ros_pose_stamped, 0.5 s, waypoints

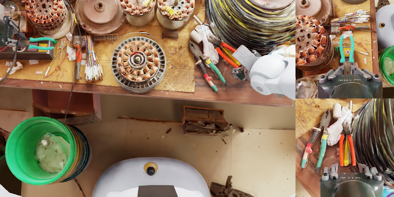R 471 -300 459, 39 -3 -92, 67 -67 31, 57. L 533 401 506, -1 -30 -95, -100 5 0, 19. Camera 142 16 1583, 19 0 -98, -2 -100 0
right_pose: {position: {x: 0.4705, y: -0.2996, z: 0.4587}, orientation: {x: 0.898, y: 0.392, z: 0.178, w: 0.093}}
right_gripper: {position: 0.0571}
left_pose: {position: {x: 0.5332, y: 0.4006, z: 0.5058}, orientation: {x: 0.681, y: -0.716, z: 0.106, w: 0.111}}
left_gripper: {position: 0.0193}

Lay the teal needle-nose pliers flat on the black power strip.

right_pose: {position: {x: 0.4769, y: -0.2990, z: 0.4433}, orientation: {x: 0.896, y: 0.393, z: 0.180, w: 0.099}}
right_gripper: {position: 0.0578}
left_pose: {position: {x: 0.5330, y: 0.4005, z: 0.4934}, orientation: {x: 0.681, y: -0.717, z: 0.105, w: 0.111}}
left_gripper: {position: 0.0000}
